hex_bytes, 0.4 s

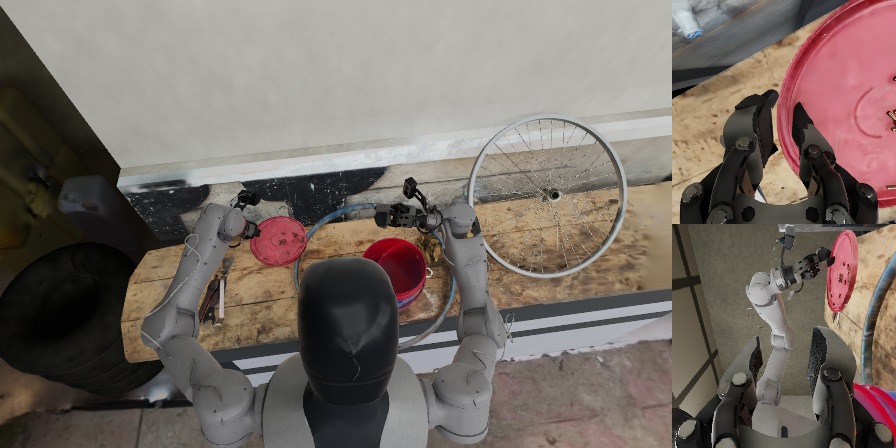R 103 955 668, -99 0 17, 0 100 0, 41. L -306 1087 686, 13 91 39, 95 0 -31, 11. Camera 1199, -2 83 55, 100 3 0

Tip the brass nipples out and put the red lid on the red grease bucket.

800800800800800800AB3A35B2060E84C7FB742FFF
